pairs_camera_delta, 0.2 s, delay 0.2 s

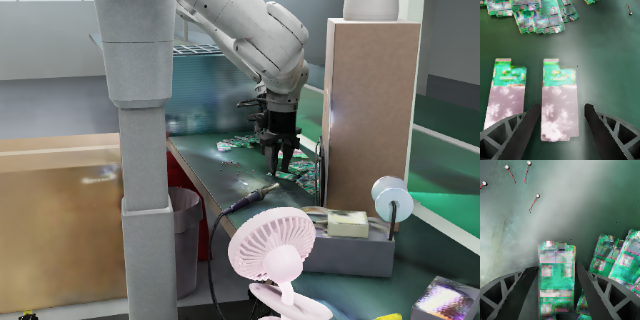R 101 27 1310, -3 94 33, 68 -23 70, 47. L 105 -33 1488, 11 98 -16, -98 7 -20, 53. Camera 450, 0 -95 -31

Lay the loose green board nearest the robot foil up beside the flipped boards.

R: position x=+0 y=+3 z=+2 rotation rx=+0.0 ry=-0.2 rz=-0.1 grip=-1 | L: position x=+0 y=+0 z=+0 rotation rx=+0.0 ry=+0.0 rz=+0.0 grip=+1
